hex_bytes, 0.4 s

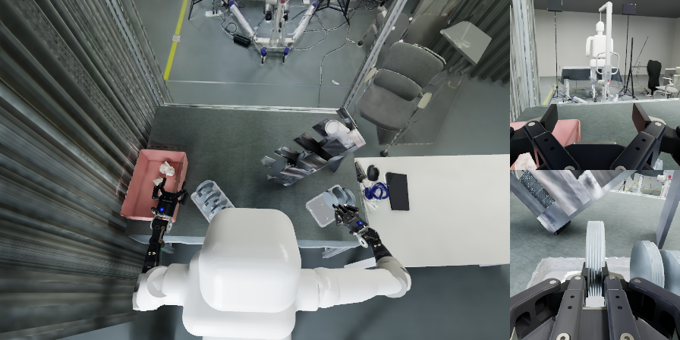R 410 1136 375, -48 34 81, 86 1 51, 15. L -339 1013 453, 20 -13 97, 98 -1 -20, 89. Camera 1223, 1 90 44, 100 -2 0

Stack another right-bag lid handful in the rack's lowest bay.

ACC5D08707C78F9A27FFF80080080080080080001F
